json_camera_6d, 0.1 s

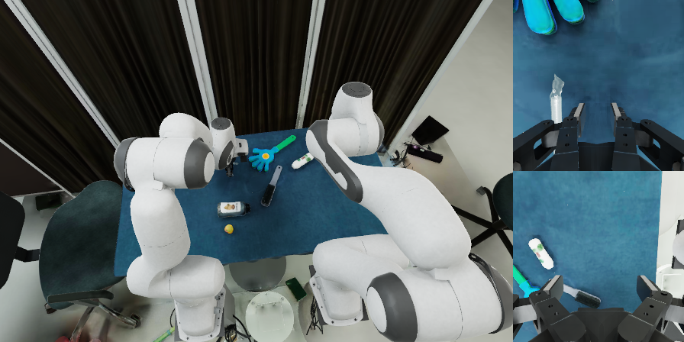R 252 -31 992, 3 51 86, 10 85 -51, 85. L -117 -2 1303, 2 50 87, 11 86 -50, 30. Camera 1155, -2 -51 -86
{"right": {"position": [0.252, -0.031, 0.992], "rotation": [0.995, -0.100, 0.026, 0.099, 0.853, -0.512], "gripper": 0.085}, "left": {"position": [-0.117, -0.002, 1.303], "rotation": [0.993, -0.107, 0.039, 0.113, 0.860, -0.498], "gripper": 0.030}}

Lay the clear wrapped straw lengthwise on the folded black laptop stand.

{"right": {"position": [0.252, -0.031, 0.992], "rotation": [0.995, -0.100, 0.026, 0.099, 0.853, -0.512], "gripper": 0.085}, "left": {"position": [-0.150, -0.023, 1.295], "rotation": [0.995, -0.092, 0.030, 0.094, 0.858, -0.506], "gripper": 0.030}}
